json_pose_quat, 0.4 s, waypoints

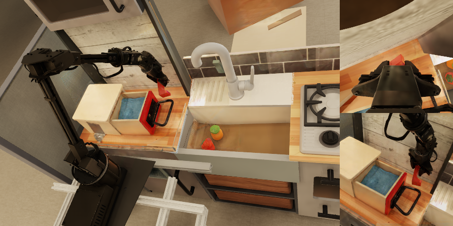R 347 -62 221, 29 0 -96, -36 -93 -11, 28. Camera -187 -506 838, 49 45 -75, 27 -89 -36
{"arm": {"position": [0.347, -0.062, 0.221], "rotation": [0.030, -0.971, 0.189, -0.142], "gripper": 0.028}}

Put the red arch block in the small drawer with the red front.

{"arm": {"position": [0.337, -0.059, 0.259], "rotation": [0.028, -0.970, 0.192, -0.145], "gripper": 0.000}}
